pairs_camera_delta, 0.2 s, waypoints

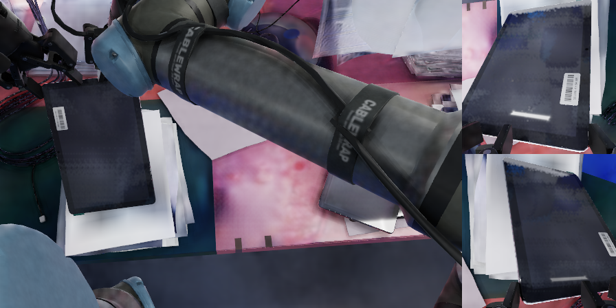R -191 -133 692, -39 55 74, -88 1 -47, 61. L -293 -115 686, 33 44 84, -94 25 24, 74. Camera 826, 0 -46 -89

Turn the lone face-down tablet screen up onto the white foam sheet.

R: position x=-6 y=-5 z=+27 rotation rx=+0.3 ry=-0.4 rz=-0.4 grip=-1 | L: position x=-1 y=-5 z=+28 rotation rx=+0.6 ry=+0.2 rz=-0.5 grip=-1
